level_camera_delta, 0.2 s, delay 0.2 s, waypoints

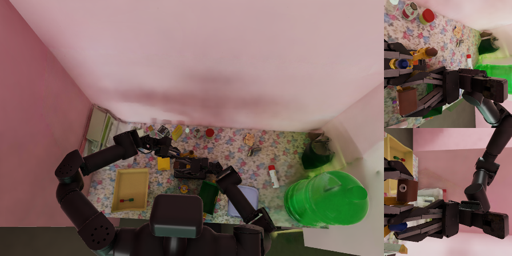R -73 1163 294, -100 1 9, 9 -1 100, 44. L -74 1162 354, 75 65 -12, -15 0 -99, 19. Camera 1399, 0 92 40, 100 -1 0

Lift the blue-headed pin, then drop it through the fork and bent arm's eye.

R500500500499500499456 L500504500500500499481
